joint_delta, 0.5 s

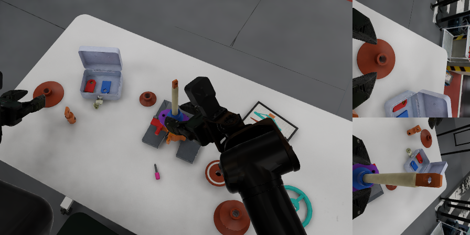R joints -56 -42 58 -102 -44 45 30, 517 -10 169, 25 71 -65, 94 -33 0, 42. L joints 3 88 -47 -122 88 -18 44, 409 422 67, 74 20 -64, 25 -97 -1, 51. Camera 157 -213 954, 40 22 -89, 49 -87 0

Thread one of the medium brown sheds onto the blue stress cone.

R684277366276303493253501 L500500500500500500500501
